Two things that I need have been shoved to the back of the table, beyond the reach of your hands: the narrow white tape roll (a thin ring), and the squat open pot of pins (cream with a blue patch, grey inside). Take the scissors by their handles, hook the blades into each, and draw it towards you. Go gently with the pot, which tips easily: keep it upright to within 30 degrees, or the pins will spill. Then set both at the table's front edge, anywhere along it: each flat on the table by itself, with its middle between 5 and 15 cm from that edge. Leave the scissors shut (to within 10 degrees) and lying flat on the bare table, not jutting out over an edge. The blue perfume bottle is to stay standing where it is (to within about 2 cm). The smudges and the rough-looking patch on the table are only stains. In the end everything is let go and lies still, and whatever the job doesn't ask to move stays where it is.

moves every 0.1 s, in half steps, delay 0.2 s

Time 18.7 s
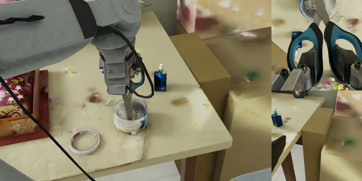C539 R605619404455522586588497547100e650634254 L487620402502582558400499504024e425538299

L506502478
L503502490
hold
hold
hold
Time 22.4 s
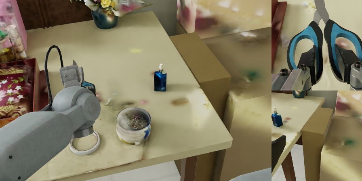C539 R605619404455522586588497547100e650634254 L447660435482556581598502520024e419594296

L495554502e513538502
L499542502
L499526502
L499520502
L500512500
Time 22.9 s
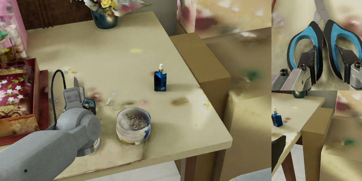C539 R605619404455522586588497547100e650634254 L445670436482556581598502521024e421599298

L502506501
L504502502
L504502502
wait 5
L501502498500500500521
L501502498500500500521
L501500498500500500519
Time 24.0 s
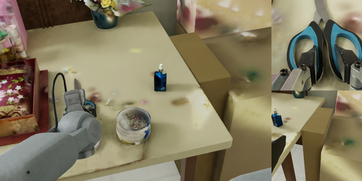C539 R605619404455522586588497547100e650634254 L446672436482556581598502521025e422600298

L500500500500500500506
hold
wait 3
L501484498
L500468496
L502434487
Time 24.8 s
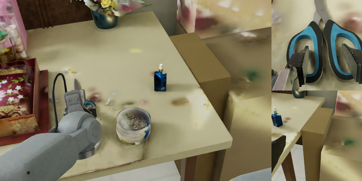C539 R605619404455522586588497547100e650634254 L446672435482556581598502521043e421599297

L504410478
L511402463
L517408452e480480450
L514436458e485490457
L516458468
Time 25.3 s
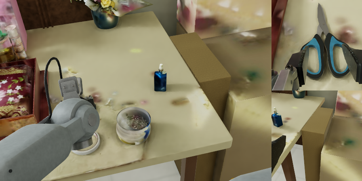C539 R605619404455522586588497547100e650634254 L447653428481556580598503521043e417594291

L507484481
L503492495
hold
hold
hold
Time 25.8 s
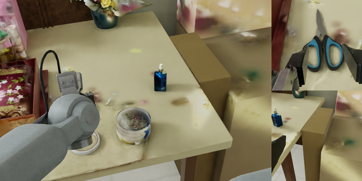C539 R605619404455522586588497547100e650634254 L449649424482556581598502521043e416593286

hold
hold
hold
hold
hold
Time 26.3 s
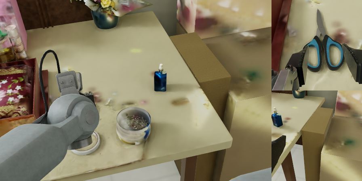C539 R605619404455522586588497547100e650634254 L448648424482556581598502521043e416593286

hold
hold
hold
hold
hold
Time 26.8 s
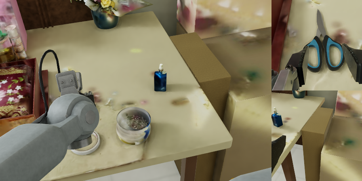C539 R605619404455522586588497547100e650634254 L448648424482556581598502521043e416593286

done
